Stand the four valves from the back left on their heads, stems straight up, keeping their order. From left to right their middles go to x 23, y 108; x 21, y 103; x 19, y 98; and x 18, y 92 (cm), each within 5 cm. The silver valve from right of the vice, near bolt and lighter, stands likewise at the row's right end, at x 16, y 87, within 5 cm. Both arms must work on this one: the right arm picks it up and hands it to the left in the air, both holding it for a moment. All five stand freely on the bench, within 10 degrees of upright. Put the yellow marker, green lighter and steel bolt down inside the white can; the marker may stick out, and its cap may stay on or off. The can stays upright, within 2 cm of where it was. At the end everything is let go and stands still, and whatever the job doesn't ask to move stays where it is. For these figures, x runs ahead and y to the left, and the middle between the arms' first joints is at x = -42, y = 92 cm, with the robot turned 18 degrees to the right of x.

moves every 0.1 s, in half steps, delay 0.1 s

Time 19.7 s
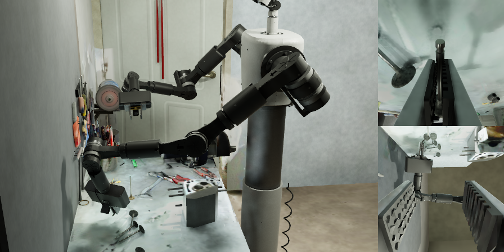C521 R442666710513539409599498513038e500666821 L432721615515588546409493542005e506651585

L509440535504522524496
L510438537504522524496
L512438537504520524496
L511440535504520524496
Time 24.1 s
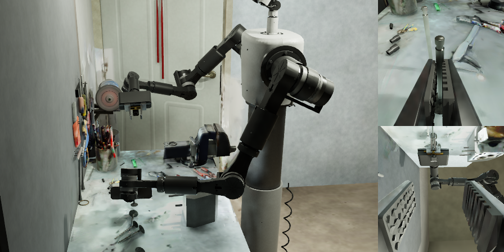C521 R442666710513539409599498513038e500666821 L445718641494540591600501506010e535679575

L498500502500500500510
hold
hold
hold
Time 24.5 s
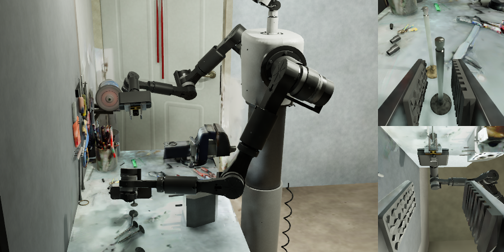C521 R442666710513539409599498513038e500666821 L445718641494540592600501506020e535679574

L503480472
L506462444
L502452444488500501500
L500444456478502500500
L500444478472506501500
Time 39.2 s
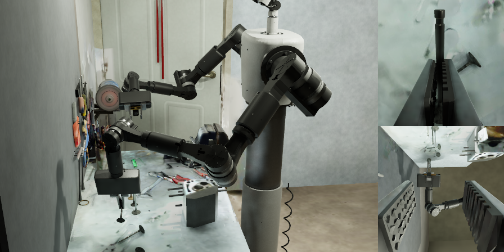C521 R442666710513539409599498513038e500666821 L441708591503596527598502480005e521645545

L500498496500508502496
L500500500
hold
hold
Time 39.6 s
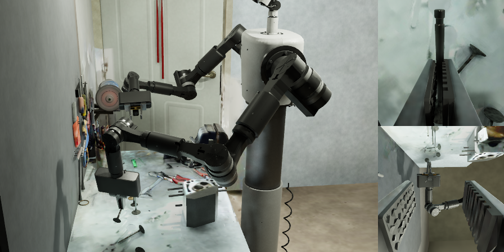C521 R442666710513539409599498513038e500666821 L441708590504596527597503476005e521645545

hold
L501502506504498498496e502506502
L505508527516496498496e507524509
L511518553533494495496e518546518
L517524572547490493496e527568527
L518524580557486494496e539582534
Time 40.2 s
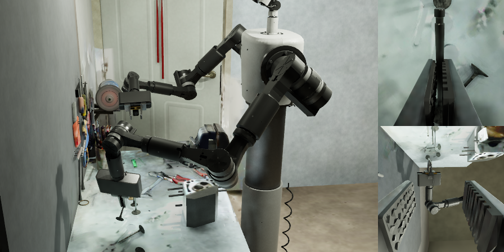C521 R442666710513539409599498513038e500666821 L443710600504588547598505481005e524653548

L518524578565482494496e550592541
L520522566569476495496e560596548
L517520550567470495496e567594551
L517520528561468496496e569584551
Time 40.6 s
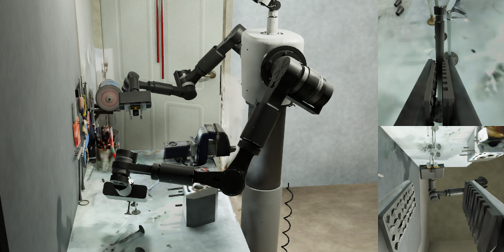C521 R442666710513539409599498513038e500666821 L446713614495555583600508501005e535670557

L515518512557468498496e569574549
L513518495547470497496e560558542
L511520489532474497496e551544535
L509514491518484498496e534528521
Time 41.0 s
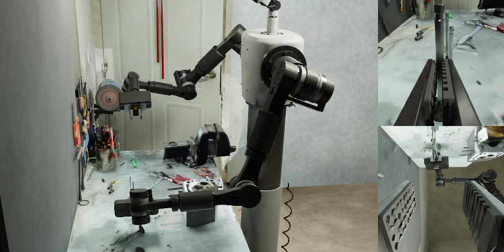C521 R442666710513539409599498513038e500666821 L448716614476525594597502524005e546682564

L506508497508494499496e513510509
hold
hold
hold
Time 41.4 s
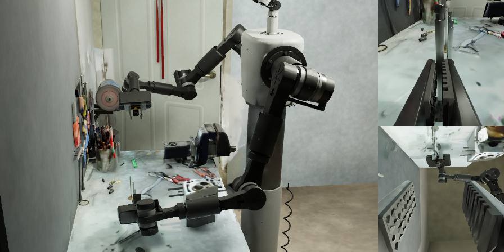C521 R442666710513539409599498513038e500666821 L449717613473521594596501527005e549685567

hold
L500506500
L500514500
L500518500
L500518500
L500512502
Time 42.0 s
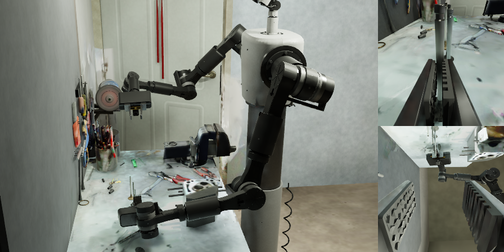C521 R442666710513539409599498513038e500666821 L449721613473521594596501527005e549685567

L500508502
L500504500500500500516
L498500500500500500516
L500500500500500500510
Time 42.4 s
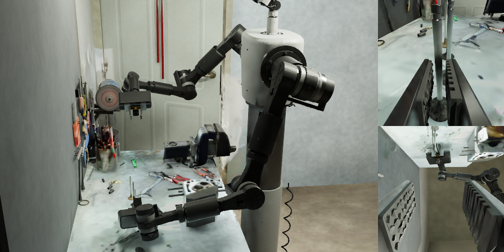C521 R442666710513539409599498513038e500666821 L449722613473521594596501527020e548684567

hold
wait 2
L507480471
L516460443
L513452429490508503500
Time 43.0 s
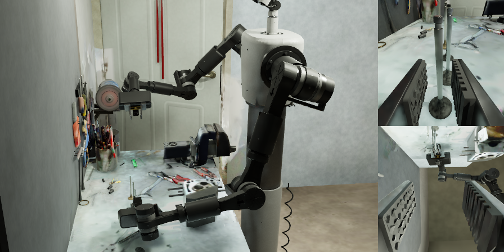C521 R442666710513539409599498513038e500666821 L450717609473521594596501527020e548682564

L509452433481518506500
L498452441479522508500
L493454447477524508500
L493456451475524508500
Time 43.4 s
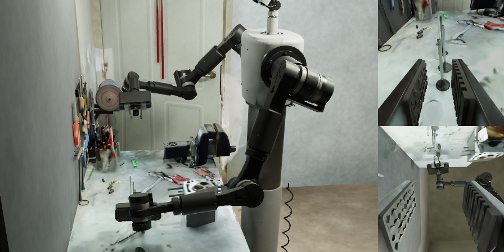C521 R442666710513539409599498513038e500666821 L452708596487533593599508511020e542674554

L491454451475524508500
L493454453477524508500
L491454453477524508500
L493470473485514505500
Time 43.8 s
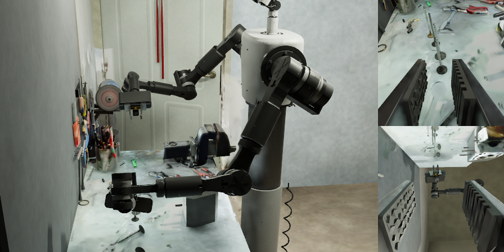C521 R442666710513539409599498513038e500666821 L451700587502549587599513490020e533662548

L493486491
hold
hold
hold
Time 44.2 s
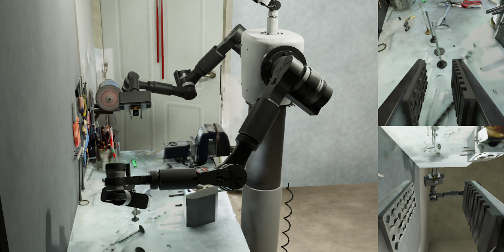C521 R442666710513539409599498513038e500666821 L451698585503551586598514489020e530658548

hold
L500512504496504502500e496498504
L501542514481516506500e480492514
L502572522465532509500e461482526
L502588522455548512500e444472539
L497586510448558515500e437464548
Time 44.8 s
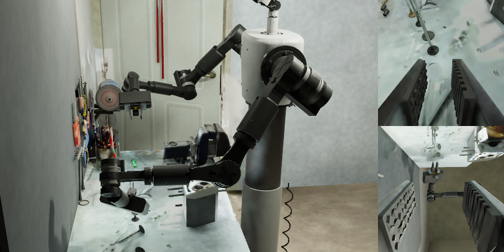C521 R442666710513539409599498513038e500666821 L451713587517570569592514464020e524655552

L489572491444562517500e437462550
L480546478450560515500e445464547
L478526476461550512500e456468540
L481508484475530508500e473478525
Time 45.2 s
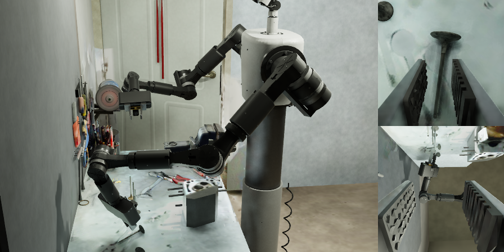C521 R442666710513539409599498513038e500666821 L448725583529591529566502425020e513648560

L492500495490512501500e489490511
hold
hold
hold
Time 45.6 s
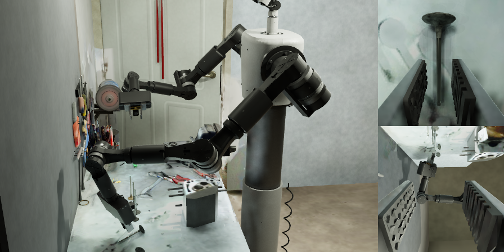C521 R442666710513539409599498513038e500666821 L447725582530593523563499422020e511646563

hold
L500512500
L498522500
L500526502
L500526504500502500500
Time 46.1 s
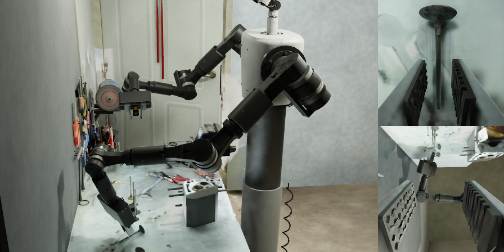C521 R442666710513539409599498513038e500666821 L447728582530593523562499422020e510647564

L500526502
L502526502
L502518502
L502510502
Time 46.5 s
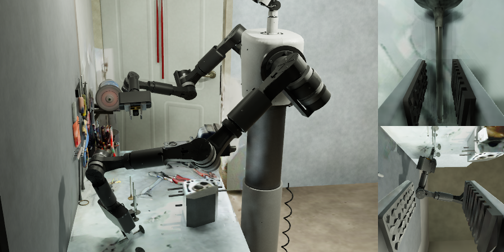C521 R442666710513539409599498513038e500666821 L447733582530593523562499421020e509647566

L500504500500500500480
L500502500500500500480
L500500500500500500495
hold
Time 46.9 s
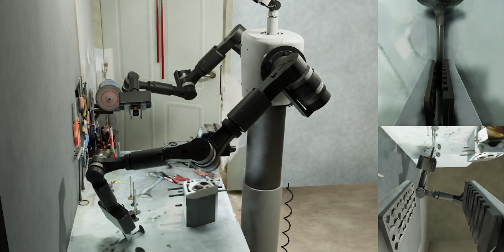C521 R442666710513539409599498513038e500666821 L447734583530593523562500421005e510647565

hold
L500466500502502504496
L500428500503506508496
L499418492504514519496
L499420494507518527496
L503422492509520527496
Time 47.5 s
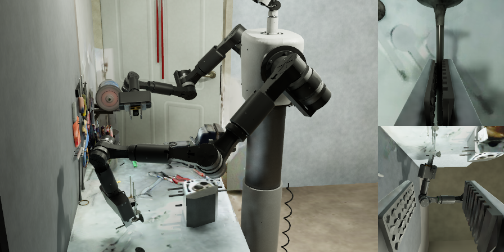C521 R442666710513539409599498513038e500666821 L446718584520595524553510416005e516649556

L501424492508520525496
L501458494498470504496
L503492494490420481496
L502502500490410475496
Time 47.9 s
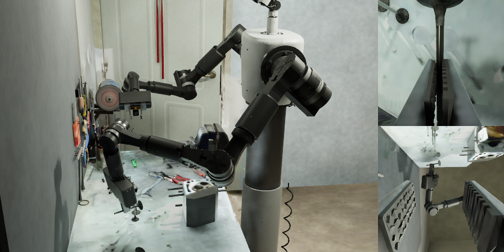C521 R442666710513539409599498513038e500666821 L447708582512596525571510430005e522650549

L500502504490410475496
L500500502490410475496
L500500504490410475496
L500500502490410475496
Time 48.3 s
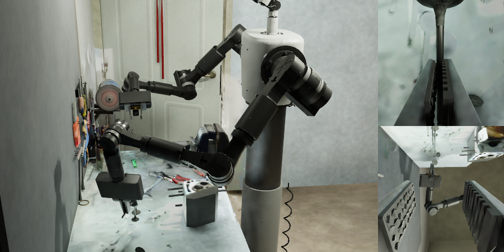C521 R442666710513539409599498513038e500666821 L447708582512596526599490494005e522654552

L500500502490410475496
L500502504488410475496
L499502506490410475496
L500500504490410477496
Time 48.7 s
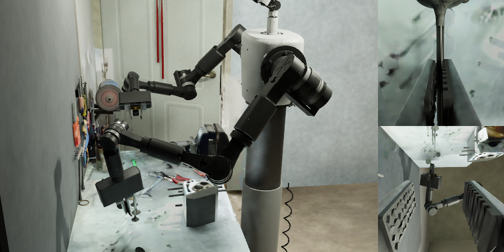C521 R442666710513539409599498513038e500666821 L447708582511596526575475561005e521657557

L502500504490410475496
L502502504490410475496
L499502506490410475496
L499500506490410475496
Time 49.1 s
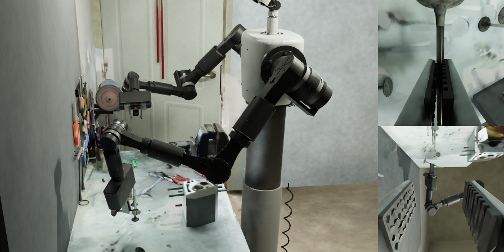C521 R442666710513539409599498513038e500666821 L447708582511596526511473596004e521661563

L499500506490410475496
L499500506490410477496
L499500506490410475496
L499502508497452486496
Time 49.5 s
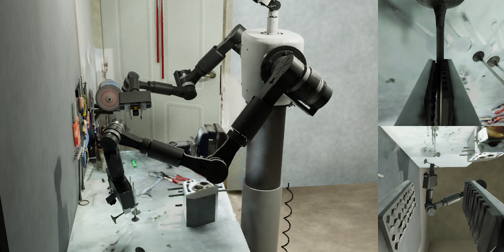C521 R442666710513539409599498513038e500666821 L447708582512596525441486580004e520663570

L497500508502492498496
hold
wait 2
L502504504504496498496e504504502
L506512517517482496496e510512505
